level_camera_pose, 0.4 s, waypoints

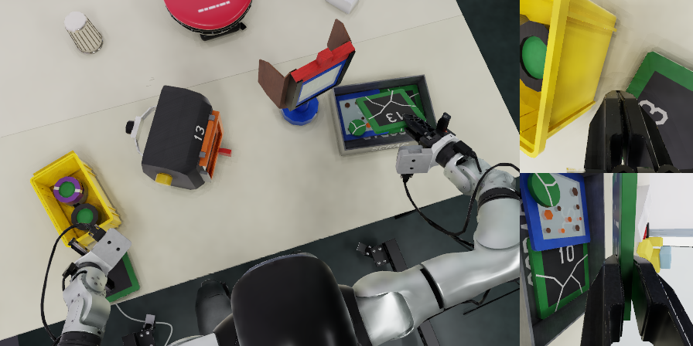R 285 830 307, -49 44 75, -7 -88 47, 7. L -319 920 64, -13 87 48, 70 42 -57, 0. Camera 955, 0 97 24, 100 0 0
R571708327451544575493412547007 L420730266487587548570542443000

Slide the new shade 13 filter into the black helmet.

R577711328458542580494410543000 L420730266486587548570543443000
